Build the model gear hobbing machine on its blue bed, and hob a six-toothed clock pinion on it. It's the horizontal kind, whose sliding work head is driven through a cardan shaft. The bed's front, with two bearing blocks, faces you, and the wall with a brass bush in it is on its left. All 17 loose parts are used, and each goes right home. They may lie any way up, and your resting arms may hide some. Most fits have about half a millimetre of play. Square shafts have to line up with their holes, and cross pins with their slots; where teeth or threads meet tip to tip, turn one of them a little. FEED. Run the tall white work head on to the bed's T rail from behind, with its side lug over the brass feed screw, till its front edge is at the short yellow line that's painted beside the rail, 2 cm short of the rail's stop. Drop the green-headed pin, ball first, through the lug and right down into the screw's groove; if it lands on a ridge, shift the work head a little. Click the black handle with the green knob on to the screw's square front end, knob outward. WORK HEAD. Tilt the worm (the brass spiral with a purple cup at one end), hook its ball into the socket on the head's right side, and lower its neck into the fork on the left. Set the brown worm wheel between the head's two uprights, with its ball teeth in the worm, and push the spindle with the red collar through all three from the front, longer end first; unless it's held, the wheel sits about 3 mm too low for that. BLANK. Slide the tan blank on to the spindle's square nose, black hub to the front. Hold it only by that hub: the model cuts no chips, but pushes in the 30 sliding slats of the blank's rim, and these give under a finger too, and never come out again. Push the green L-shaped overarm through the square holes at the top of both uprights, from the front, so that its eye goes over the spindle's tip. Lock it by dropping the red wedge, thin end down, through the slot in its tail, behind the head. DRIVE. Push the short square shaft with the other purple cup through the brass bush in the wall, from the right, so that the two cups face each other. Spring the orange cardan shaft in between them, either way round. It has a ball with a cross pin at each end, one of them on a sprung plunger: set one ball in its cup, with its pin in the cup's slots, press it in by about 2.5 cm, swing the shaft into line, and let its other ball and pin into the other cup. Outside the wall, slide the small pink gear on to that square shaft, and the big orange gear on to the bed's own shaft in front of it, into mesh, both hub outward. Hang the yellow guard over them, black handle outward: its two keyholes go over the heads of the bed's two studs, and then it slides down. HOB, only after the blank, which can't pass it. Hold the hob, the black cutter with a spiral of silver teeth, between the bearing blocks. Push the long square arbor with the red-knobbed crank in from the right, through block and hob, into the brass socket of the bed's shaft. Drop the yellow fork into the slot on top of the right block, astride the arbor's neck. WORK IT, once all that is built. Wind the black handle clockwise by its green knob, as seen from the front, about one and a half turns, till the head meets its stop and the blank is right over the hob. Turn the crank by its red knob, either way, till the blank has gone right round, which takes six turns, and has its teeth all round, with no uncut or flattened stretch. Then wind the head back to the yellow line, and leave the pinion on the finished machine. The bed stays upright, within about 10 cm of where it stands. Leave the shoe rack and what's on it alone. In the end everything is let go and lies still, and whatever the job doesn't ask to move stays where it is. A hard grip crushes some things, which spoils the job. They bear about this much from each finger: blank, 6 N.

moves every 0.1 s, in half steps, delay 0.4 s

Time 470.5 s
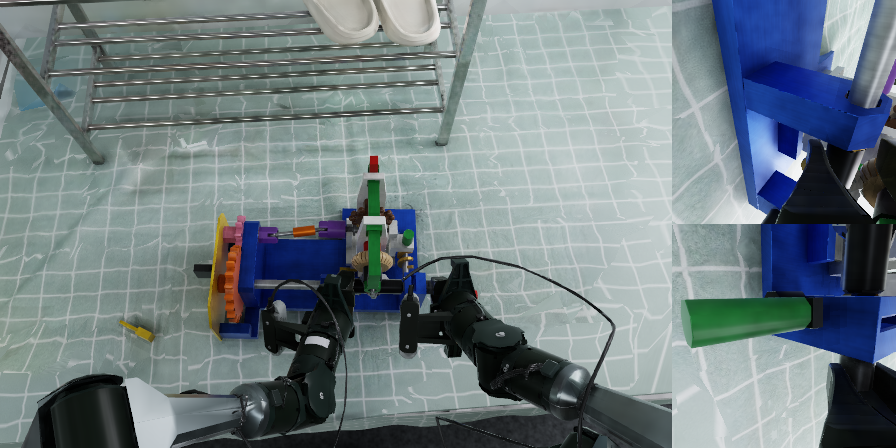C565 R535707320486574566502434575020 L502706320526552581501415553039

R482496499500494506490
R488498499500496504490
R488498499
R494500500500498504490
R500502500500500502490
hold
R504504500498502500490
R510506501
R506502500
R500500500500500500490
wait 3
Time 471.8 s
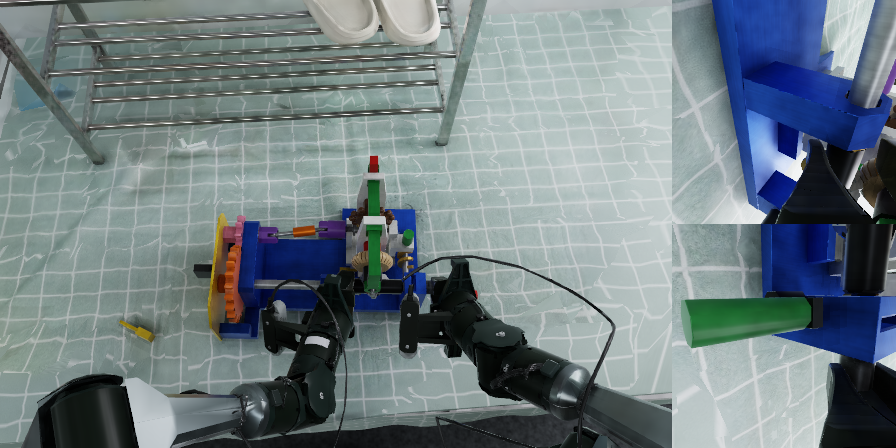C565 R536707320486574565502434575020 L502706320526552581501415553039

hold
R502500500500500500518
R504500500500500498518
R504500500500500498514
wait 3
L489478483498504498500
